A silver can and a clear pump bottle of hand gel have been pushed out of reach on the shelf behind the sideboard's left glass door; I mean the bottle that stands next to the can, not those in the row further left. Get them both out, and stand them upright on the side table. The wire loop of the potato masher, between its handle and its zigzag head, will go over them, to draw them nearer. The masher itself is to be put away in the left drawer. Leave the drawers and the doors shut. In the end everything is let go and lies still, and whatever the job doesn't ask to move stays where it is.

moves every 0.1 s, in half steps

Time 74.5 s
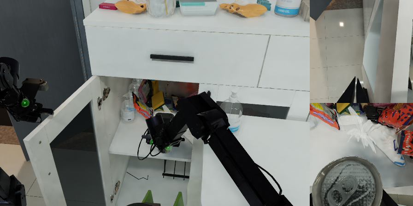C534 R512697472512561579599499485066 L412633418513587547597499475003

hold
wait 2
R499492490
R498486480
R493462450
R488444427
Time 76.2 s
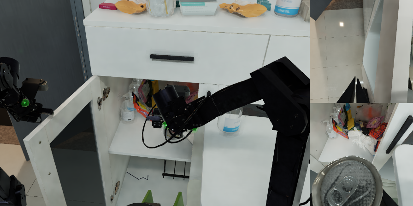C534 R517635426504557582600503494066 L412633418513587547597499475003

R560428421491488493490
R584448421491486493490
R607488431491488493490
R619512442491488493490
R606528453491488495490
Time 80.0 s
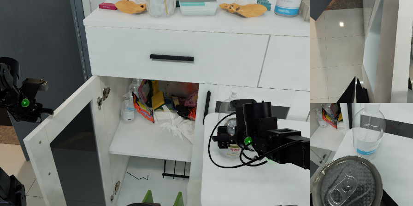C534 R558636404496559581600500505066 L412633418513587547597499475003

R500502498500500500523 L512500495
R500500500500500500523 L525500489502502500500
R502498502500500500519 L541502484500504500500
R507488507506504497500 L546504481500504500500
R508480501508504497500 L554504480500506498500
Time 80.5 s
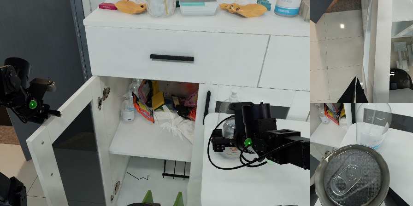C534 R557638402493562578600502507087 L419633416512586549596502472002

R510474495508504497500 L562506478500508496500
R512464477508504497500 L576506476500512496500
R512456461506506497500 L588506477500514498500
R513446454508506497500 L607506481500516496500
R515442452510508495500 L619508484499520494500
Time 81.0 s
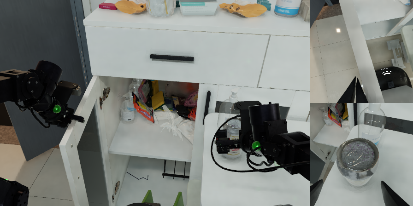C534 R557630393492560580600502508087 L439633412518585549592503461002

R515428470518512496500 L630506495499524492500
R515416488524514496500 L633504504499524492500
R514420501526516497500 L629498523505522493500
R515430505526514497500 L626496535507520493500
R517448506520514498500 L622494548513512489500
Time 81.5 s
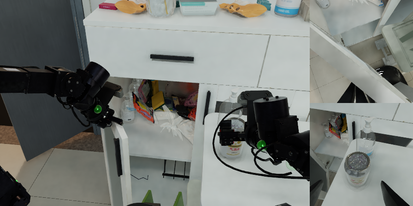C534 R557616390497549587600501504087 L469635415528585544583502444002

R515456509516512498500 L620490556518506484500
R513468507512510499500 L611486567522498482500
R511476507510508499500 L606486574526494479500
R511480507510506499500 L592486577528490479500
R511480507510506499500 L585486580528488479500
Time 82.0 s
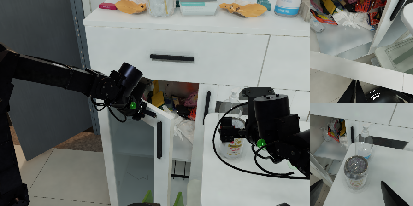C534 R557614390498546589600501502087 L492636430536574557584502445002

R511480507508506499500 L570488579526486481500
R511480507508506499500 L560490578524486481500
R509484505508504499500 L550492575525484485500
R504488504506502499500 L542492574523484488500
R502494502 L535492569521484488500
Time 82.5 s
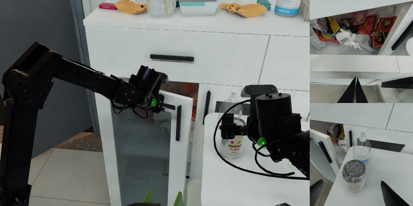C534 R558612391500543590600501500087 L506638447536560571589501454002

L529490563521484488500
L520490558519486490500
L516492555517486492500
L511492549515488492500
L508492541513488493500
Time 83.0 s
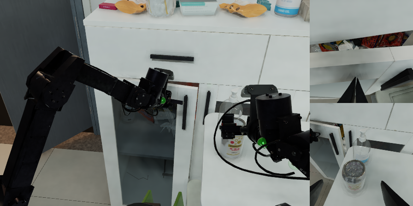C534 R558612391500543590600500500087 L511639459533549580592501461002

L504490538514490495500
L506490536512490495500
L503490532510492495500
L499490526510492497500
L498490516508494497500
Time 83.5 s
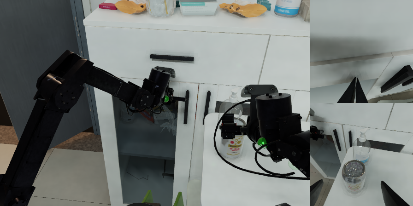C534 R558612391500543590600500500087 L513639465531544584594500466002

L497492508506496499500
L497490506
L497492506
L496492504
L496492504
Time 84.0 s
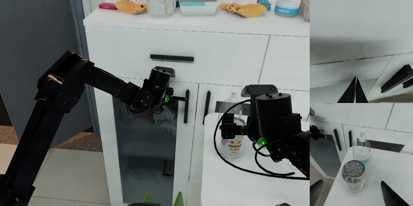C534 R558612391500543590600500500087 L513638465530543585594501466002

L498494504
L498496502
hold
hold
hold
L491496493500500498540
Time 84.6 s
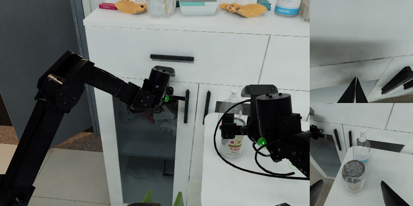C534 R558612391500543590600500500087 L512638465530542586594501467009

L485494488500502498540
L467486469502506498540
L455476452504510498540
L443470437506512495539
L434466428508514495523
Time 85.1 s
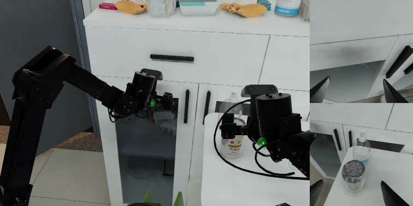C534 R558612391500543590600500500087 L500635455533541585593501463083

L435468430508514495507
L441470436508514495500
L454478448506512495500
L465484457504510496500
L479490470502508498500
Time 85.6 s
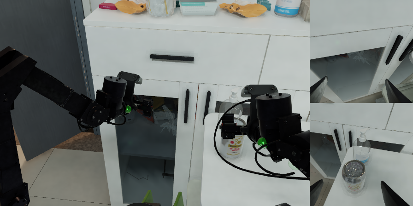C534 R558612391500543590600500500087 L487630442540536584590501457087

L488494479500508498500
L497498488
L501500494
L503502494
L504502496
L504500496
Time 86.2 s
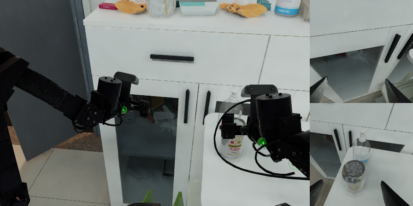C534 R558612391500543590600500500087 L486629441542535583589500455087

L504500496
L502502496
L502504498
L502500498
hold
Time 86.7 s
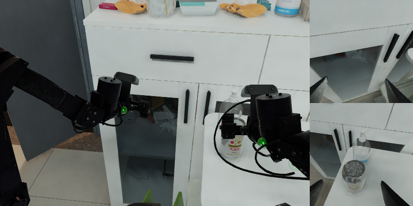C534 R558612391500543590600500500087 L486629440543536583589500454087

hold
hold
hold
hold
hold
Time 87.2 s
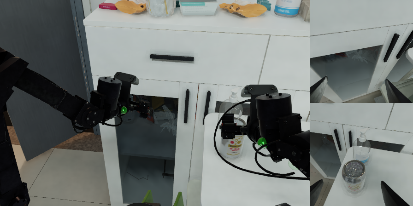C534 R558612391500543590600500500087 L486629440543536583589500454087

hold
hold
hold
hold
hold
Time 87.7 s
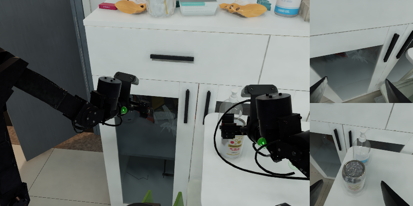C534 R558612391500543590600500500087 L486629440543536583589500454087

done
